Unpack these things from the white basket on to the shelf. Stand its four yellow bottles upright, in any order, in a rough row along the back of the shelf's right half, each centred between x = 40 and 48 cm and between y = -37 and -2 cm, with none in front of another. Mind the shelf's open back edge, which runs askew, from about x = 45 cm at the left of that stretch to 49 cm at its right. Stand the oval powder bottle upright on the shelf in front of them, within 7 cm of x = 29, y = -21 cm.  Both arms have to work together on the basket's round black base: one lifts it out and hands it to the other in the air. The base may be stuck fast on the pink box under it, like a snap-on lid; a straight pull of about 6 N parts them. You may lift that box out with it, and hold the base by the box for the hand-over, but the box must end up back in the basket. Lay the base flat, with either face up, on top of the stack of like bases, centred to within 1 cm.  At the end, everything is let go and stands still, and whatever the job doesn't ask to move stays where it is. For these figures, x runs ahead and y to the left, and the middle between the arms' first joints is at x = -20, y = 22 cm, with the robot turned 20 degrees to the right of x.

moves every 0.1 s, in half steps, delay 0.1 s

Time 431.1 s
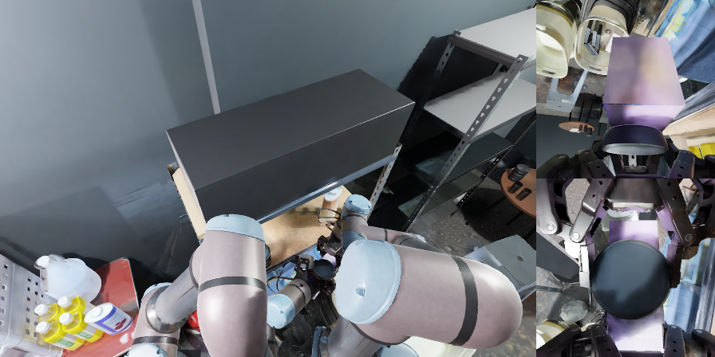C548 R552744359483597481426500568055 L547733352557554562427500568072

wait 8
L496498498
L495492497
L490482493
L487472490
L485462486
L484462483
L486472487
L491480491
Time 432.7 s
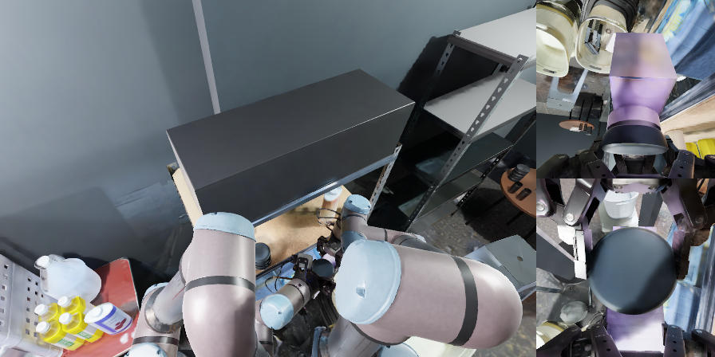C548 R552744358482597481426500568055 L545729351557554562427500568072

L494488495
L497494496
L499496497
hold
hold
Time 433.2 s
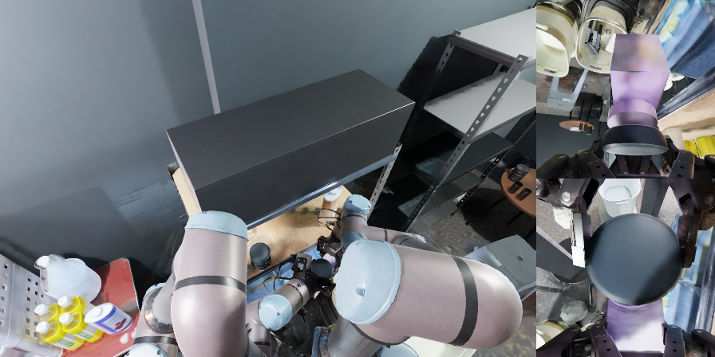C548 R552744359483597481426500568055 L544727350557554562427500568072

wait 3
R512508508500504500490
R548532530500514500490
R603568554502530501490
R663608571502546501490
R717642575504562500490
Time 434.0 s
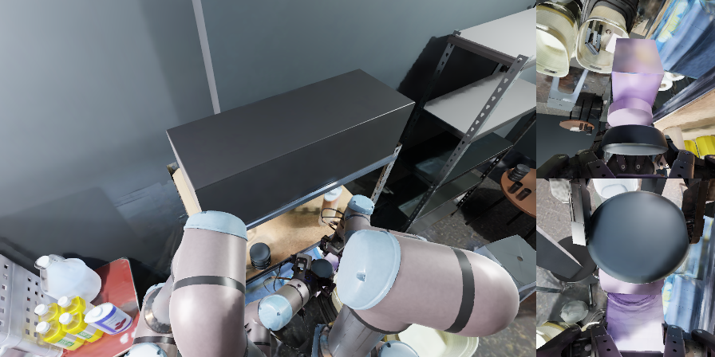C548 R557748361482597482430500572055 L544727350557554562427500568072

R684620557504552502490
R703634539504556500490
R705638516504556500490
R699636500503554499490
R666616491503546499490
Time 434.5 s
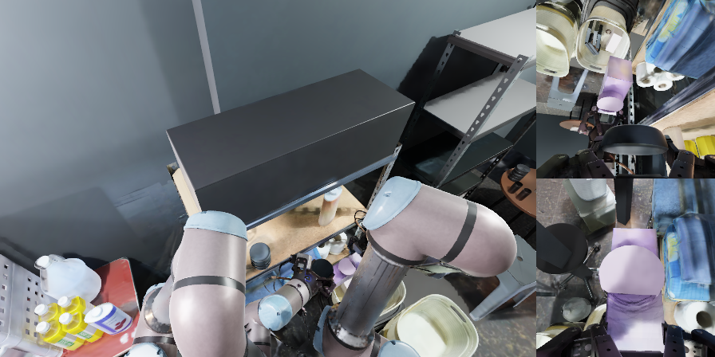C548 R587767369478597490453498588055 L544727350557554562427500568072

R614582488503532499490
R569550491502520501490
R536526495500510500490
R516514499
R508506502
